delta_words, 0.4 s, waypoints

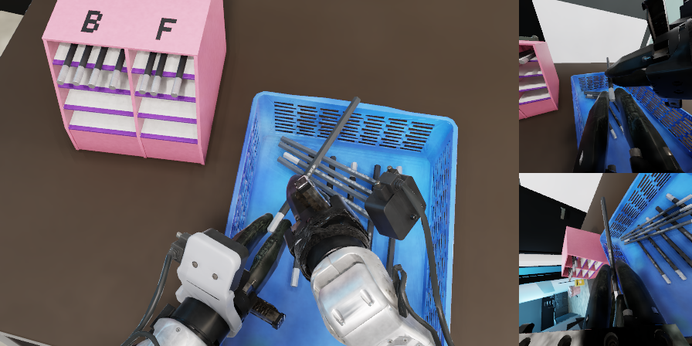R 43 576 273, -19 55 82, 59 73 -35, 6. L 12 584 237, 55 13 83, 83 -16 -53, 6. Camera 730, 0 89 45, 100 0 0

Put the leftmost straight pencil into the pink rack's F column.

R right 2 up 2 near 2 tipaway 0 open 13 L left 1 up 1 tipright 1 close 6
